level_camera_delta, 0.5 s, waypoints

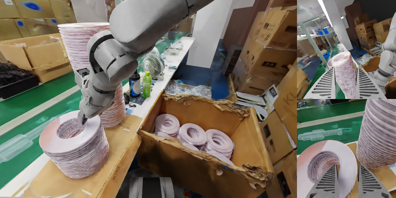R -228 352 349, -47 82 32, 61 4 79, 65. L -304 -31 257, 46 26 85, 76 39 -53, 65. Base. Camera 543, 1 59 81, 100 -2 0

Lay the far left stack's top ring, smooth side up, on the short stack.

R491458479499500499501 L500501500500500500501 B500500500
